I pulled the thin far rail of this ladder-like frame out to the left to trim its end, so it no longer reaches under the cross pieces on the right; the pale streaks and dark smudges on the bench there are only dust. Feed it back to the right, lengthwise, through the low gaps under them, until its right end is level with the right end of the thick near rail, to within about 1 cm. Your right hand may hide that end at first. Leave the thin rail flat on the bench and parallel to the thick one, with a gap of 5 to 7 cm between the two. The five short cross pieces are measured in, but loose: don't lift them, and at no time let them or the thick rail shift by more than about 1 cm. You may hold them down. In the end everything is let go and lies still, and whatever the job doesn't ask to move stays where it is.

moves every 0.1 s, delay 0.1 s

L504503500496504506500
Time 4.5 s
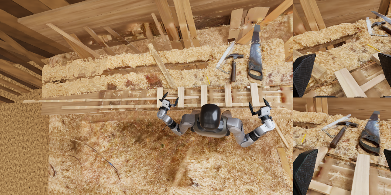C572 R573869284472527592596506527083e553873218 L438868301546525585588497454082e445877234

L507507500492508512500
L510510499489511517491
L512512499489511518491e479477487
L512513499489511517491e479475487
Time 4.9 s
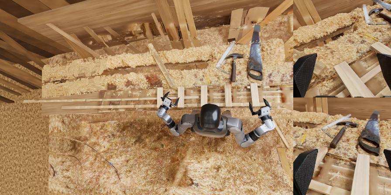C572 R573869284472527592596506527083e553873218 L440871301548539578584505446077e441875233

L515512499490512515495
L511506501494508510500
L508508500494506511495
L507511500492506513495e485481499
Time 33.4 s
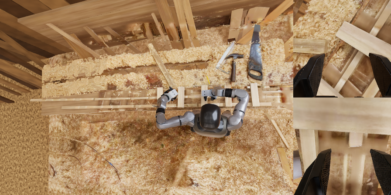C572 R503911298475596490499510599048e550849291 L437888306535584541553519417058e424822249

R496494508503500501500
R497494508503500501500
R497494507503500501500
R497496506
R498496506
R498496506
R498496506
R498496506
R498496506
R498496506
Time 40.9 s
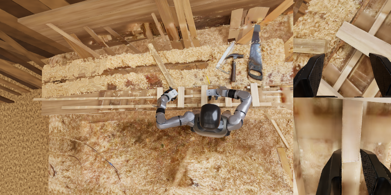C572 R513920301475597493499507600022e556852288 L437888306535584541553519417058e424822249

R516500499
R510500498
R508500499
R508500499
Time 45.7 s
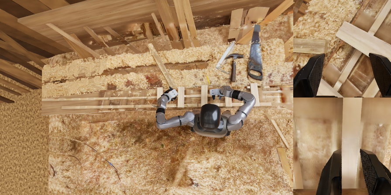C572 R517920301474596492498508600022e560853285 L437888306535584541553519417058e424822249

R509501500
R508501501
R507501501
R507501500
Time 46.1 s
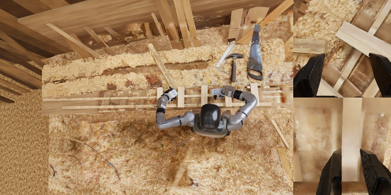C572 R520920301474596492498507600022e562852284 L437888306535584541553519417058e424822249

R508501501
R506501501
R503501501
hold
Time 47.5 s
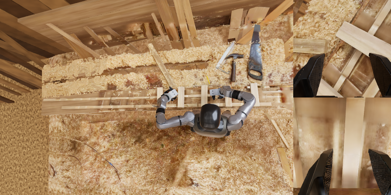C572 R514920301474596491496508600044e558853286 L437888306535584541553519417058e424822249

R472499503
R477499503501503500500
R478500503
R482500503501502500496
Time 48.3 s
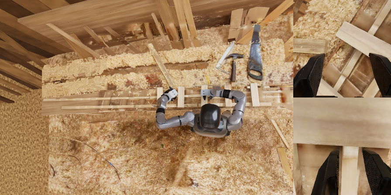C572 R501920301474596492498507600025e547857289 L437888306535584541553519417058e424822249

R500500501500500500488
R500500501500500500488
R500500501500500500488
R509500501
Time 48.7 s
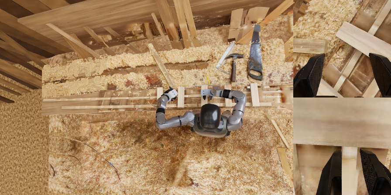C572 R501920301474596492498508600021e547856289 L437888306535584541553519417058e424822249

R517500501
R528500500
R533500499
R536500499
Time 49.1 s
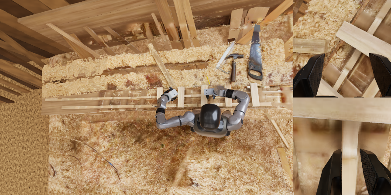C572 R508920302474596492499507600022e553855288 L437888306535584541553519417058e424822249

R536500499
R529500499e522498487
R523501498e517500488
R509498501501499500524
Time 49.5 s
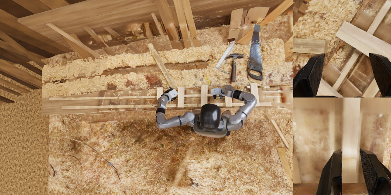C572 R520920302474596492499508600021e562853284 L437888306535584541553519417058e424822249

R502498499500500500524
R486498500500500500516
R474496500
R465497501
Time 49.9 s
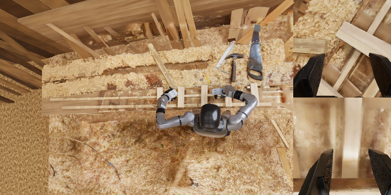C572 R519920301474596492497508600043e561853284 L437888306535584541553519417058e424822249

R464498503
R472499503501503499500
R477499504501503499500
R478500504501503499500
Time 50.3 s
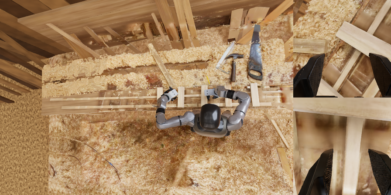C572 R506920301474596492496508600043e552856287 L437888306535584541553519417058e424822249

R482501503
R492502503
R498501503500502499465
R498500501500501500465
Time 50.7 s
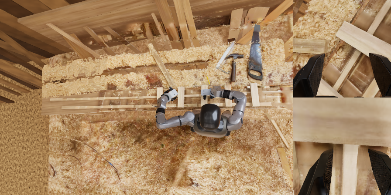C572 R501920302474596492498508600037e547858288 L437888306535584541553519417058e424822249

R499499502501501500478
R500500501501501500488
R500500501501501500488
R500499501500500500488
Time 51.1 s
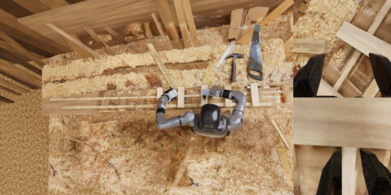C572 R501920302474596492498507600021e547858289 L437888306535584541553519417058e424822249

R509500500
R518500501
R528500500
R530500499
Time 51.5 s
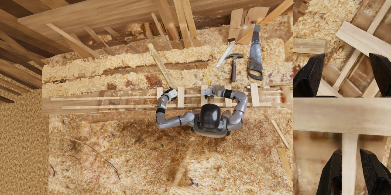C572 R506920302474596492499508600021e551857288 L437888306535584541553519417058e424822249

R522500499
R517500498
R516500498
R516500498e514500492
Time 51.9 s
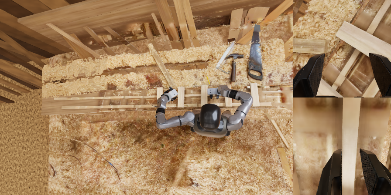C572 R514920303474596493499507600021e557855286 L437888306535584541553519417058e424822249

R513500499e511501492
R510499499
R508499499
R507499499
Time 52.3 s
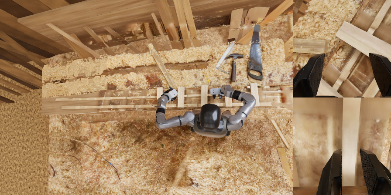C572 R518920302474596492498507600021e561855283 L437888306535584541553519417058e424822249

R507500500
R507500500
R506500500
R506500500
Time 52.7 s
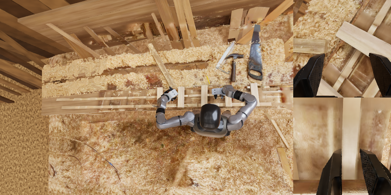C572 R521920302474596492498508600021e562854282 L437888306535584541553519417058e424822249

R504500500
R503500500
hold
hold
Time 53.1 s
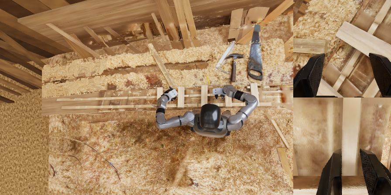C572 R522920302474596492498507600021e563854282 L437888306535584541553519417058e424822249

hold
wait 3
R499499500500501500524
R498499500500501500524
R487497500500501500517
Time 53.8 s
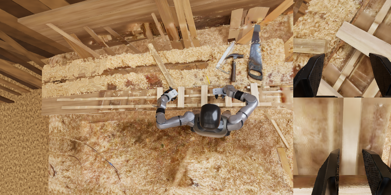C572 R522920302474596492498508600034e563854282 L437888306535584541553519417058e424822249

R475496500
R464496500
R462498501
R472499502
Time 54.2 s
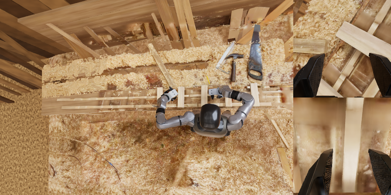C572 R513920301474596492497508600044e558856285 L437888306535584541553519417058e424822249

R480500504501503499500
R480500504
R482501503501501499496
R491501503
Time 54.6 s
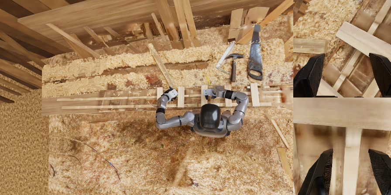C572 R504920302474596492497508600043e550858287 L437888306535584541553519417058e424822249

R498501503501502499466
R499500502500501500467
R499499502500501500481
R499499501500500500488
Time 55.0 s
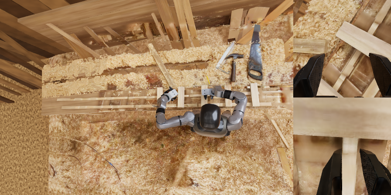C572 R503920302474596493498507600021e548859288 L437888306535584541553519417058e424822249

R499500501500500500488
R499500501500500500488
R506499501
R513499501
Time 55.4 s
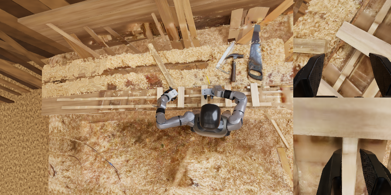C572 R503920302474596492499508600021e550858287 L437888306535584541553519417058e424822249

R523500500
R525500499
R518499499
R514500498
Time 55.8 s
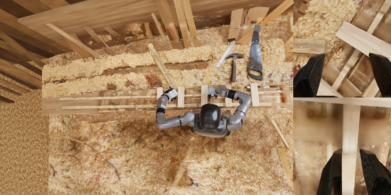C572 R511920303474596492499508600021e555857286 L437888306535584541553519417058e424822249

R512500499
R512499499
R510499499
R507500499e507502494
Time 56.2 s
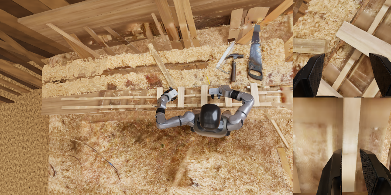C572 R516920302475596492499508600021e559856284 L437888306535584541553519417058e424822249

R505500500e505503495
R504499500
R505499500
R506499499
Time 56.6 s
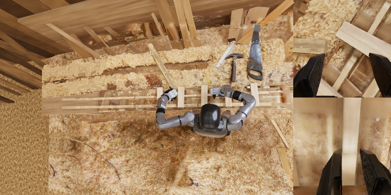C572 R519920302474596492499508600021e561856283 L437888306535584541553519417058e424822249

R506500500
R504500500
hold
hold
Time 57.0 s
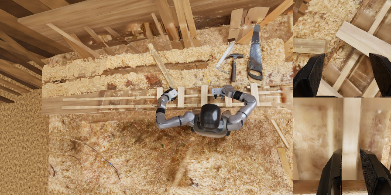C572 R521920302474596492499508600021e562856282 L437888306535584541553519417058e424822249

hold
hold
R499499500501500500518
R499499500501500500518
R500500500500501500512
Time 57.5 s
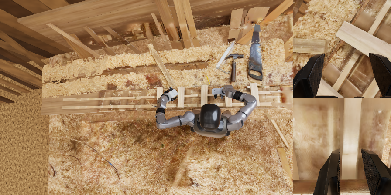C572 R520920302474596492498508600036e562856282 L437888306535584541553519417058e424822249

hold
hold
hold
hold
R500489502501501500508
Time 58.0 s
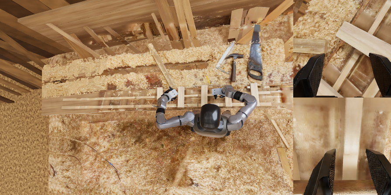C572 R520920302474596492498508600037e563855282 L437888306535584541553519417058e424822249

R499478501501500500508
R499462497502504504509
R500454492504508507506
R508454484507512510507
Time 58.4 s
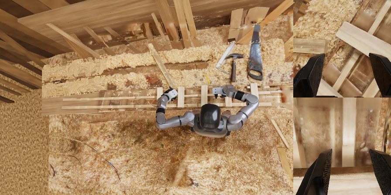C572 R523910302472596497505504600048e568851278 L437888306535584541553519417058e424822249

R512458475508514513505
R515468475508513512500
R511476481508509511500
R507483487508506510500
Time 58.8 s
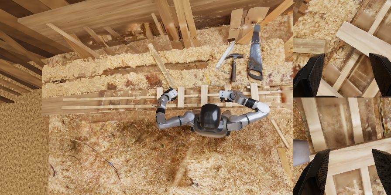C572 R529900294463592509522499597053e578846266 L437888306535584541553519417058e424822249

R505487490507505508500
R499490496505502506500e505492482
R499493497504502506500
R503495497504503505500
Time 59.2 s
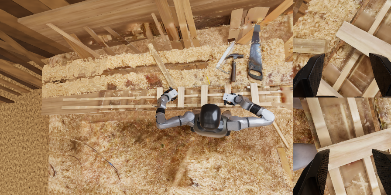C572 R532897291457588518530495595053e582840255 L437888306535584541553519417058e424822249

R506496496504504504500
R502495497504503505500
R500496496503503505500
R501497497502503504500
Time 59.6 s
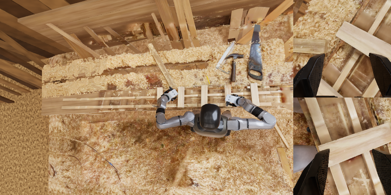C572 R535896289455586525535492593053e582834250 L437888306535584541553519417058e424822249

R501498497502503504500
R502498496501503504500
R503499497501503503500
hold
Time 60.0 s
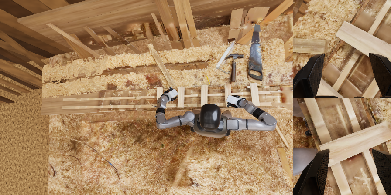C572 R536895289453584528538491592053e582830248 L437888306535584541553519417058e424822249

R500501498
R500502497
R501503497
R501503497
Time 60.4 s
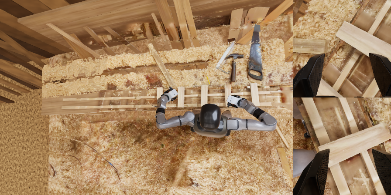C572 R536894289452583530539490592053e582829247 L437888306535584541553519417058e424822249

R501503497
R501503496
R501503496
R501502497
R501502497
R501502497
R501502497
R501502497
R501502497
R500502498
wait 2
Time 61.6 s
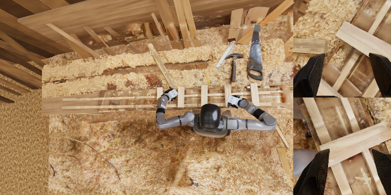C572 R536895288452583529539491591053e582829247 L437888306535584541553519417058e424822249

hold
hold
hold
hold
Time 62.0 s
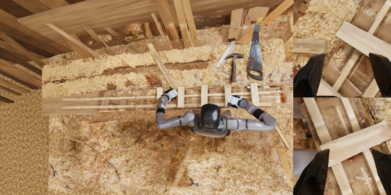C572 R536895288452583529540491591053e582829247 L437888306535584541553519417058e424822249

hold
hold
hold
hold
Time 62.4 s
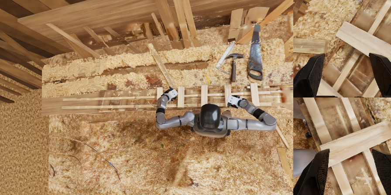C572 R536895288452583529540491591053e582829247 L437888306535584541553519417058e424822249

done
